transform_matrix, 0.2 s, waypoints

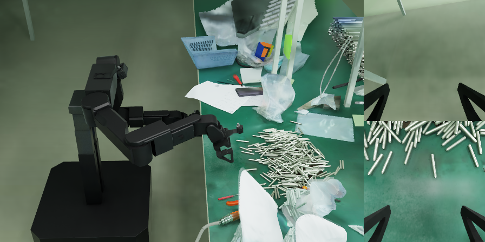R 672 -376 83, 50 0 -87, 0 -100 0, 99. L 601 283 -261, 82 11 -56, 2 -99 -16, 99. Base. Camera 432 -1784 1212, 2 82 -56, 100 -3 0
right matrix: 0.866 -0.004 0.500 0.672 -0.005 -1.000 0.000 -0.376 0.500 -0.002 -0.866 0.083; gripper: 0.099
left matrix: 0.572 0.021 0.820 0.601 -0.118 -0.987 0.108 0.283 0.811 -0.159 -0.562 -0.261; gripper: 0.099
base: 0.000 0.000 0.000

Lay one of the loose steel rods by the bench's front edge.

right matrix: 0.861 0.027 0.508 0.676 0.024 -1.000 0.013 -0.376 0.508 0.001 -0.861 0.084; gripper: 0.056
